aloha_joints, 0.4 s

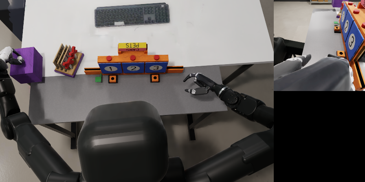R joints -68 -82 106 -12 57 -15 -10, 389 -238 167, -7 89 -45, 100 8 0, 35, tips -22 88 168, -23 142 175, -27 102 120, -46 104 116, -64 103 111. L joints -55 48 -3 42 41 13 -52, 544 511 158, 19 -34 -92, 83 55 -3, 21, tips -5 93 164, -5 136 174, 7 100 122, 26 105 118, 44 108 116. Camera 55 -34 1146, 31 1 -95, -2 -100 -2
[-0.957, 0.839, -0.058, 0.730, 0.708, 0.220, -0.910, 0.22, -0.005, 0.093, 0.164, -0.005, 0.136, 0.174, 0.007, 0.100, 0.122, 0.026, 0.105, 0.118, 0.044, 0.108, 0.116, -1.192, -1.435, 1.844, -0.217, 0.992, -0.257, -0.175, 0.37, -0.022, 0.088, 0.168, -0.023, 0.142, 0.175, -0.027, 0.102, 0.120, -0.046, 0.104, 0.116, -0.064, 0.103, 0.111]

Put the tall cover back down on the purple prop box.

[-1.109, 0.896, -0.084, 0.626, 0.712, 0.285, -1.098, 0.00, -0.005, 0.093, 0.164, -0.005, 0.136, 0.174, 0.007, 0.100, 0.122, 0.026, 0.105, 0.118, 0.044, 0.108, 0.116, -1.201, -1.437, 1.843, -0.225, 0.997, -0.242, -0.175, 0.41, -0.022, 0.088, 0.168, -0.023, 0.141, 0.175, -0.027, 0.102, 0.120, -0.046, 0.104, 0.116, -0.064, 0.103, 0.111]
